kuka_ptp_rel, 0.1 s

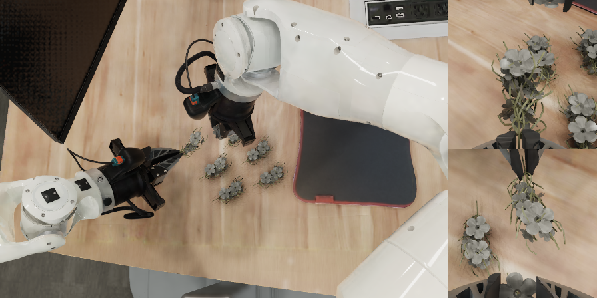R joints 0 -41 -17 -103 29 17 60, 342 -75 109, -19 38 -91, 90 43 0, 19. L joints 41 -26 7 -131 -60 19 23, 301 18 74, 46 -62 -64, -80 -60 0, 4. Camera 120 -205 842, 24 16 -96, -1 -99 -17

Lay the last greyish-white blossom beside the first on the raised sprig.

R: PTP_REL {A1 0.01, A2 -0.20, A3 0.07, A4 0.03, A5 0.07, A6 0.10, A7 -0.02}
R: GRIP(0.0)
L: GRIP(0.0)
